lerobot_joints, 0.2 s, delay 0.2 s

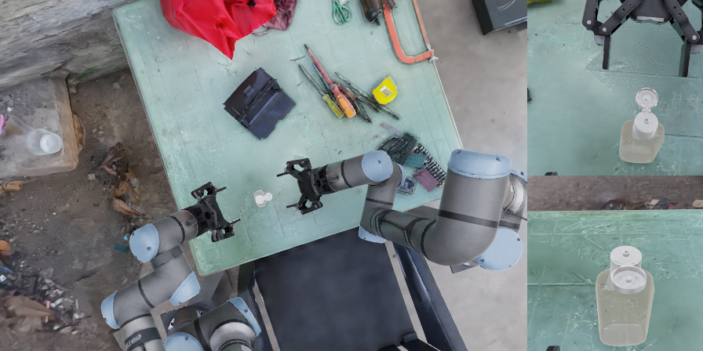R joints -31 -118 -135 35 113 -18, 315 44 89, 3 82 -58, 100 -4 0, 88. L joints -80 -68 -136 -70 52 96, 330 184 181, 4 -62 -78, -100 -9 1, 88. Camera 382 38 1694, -1 3 -100, -32 -95 -2
{"right_j1.pos": -30.7, "right_j2.pos": -118.4, "right_j3.pos": -135.2, "right_j4.pos": 35.0, "right_j5.pos": 112.8, "right_j6.pos": -17.7, "right_grip.pos": 100, "left_j1.pos": -79.8, "left_j2.pos": -68.5, "left_j3.pos": -136.3, "left_j4.pos": -70.0, "left_j5.pos": 51.8, "left_j6.pos": 96.2, "left_grip.pos": 100}

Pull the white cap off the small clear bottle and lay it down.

{"right_j1.pos": -30.7, "right_j2.pos": -118.4, "right_j3.pos": -135.2, "right_j4.pos": 35.0, "right_j5.pos": 112.8, "right_j6.pos": -17.7, "right_grip.pos": 100, "left_j1.pos": -81.8, "left_j2.pos": -69.4, "left_j3.pos": -138.1, "left_j4.pos": -69.0, "left_j5.pos": 50.3, "left_j6.pos": 100.0, "left_grip.pos": 100}
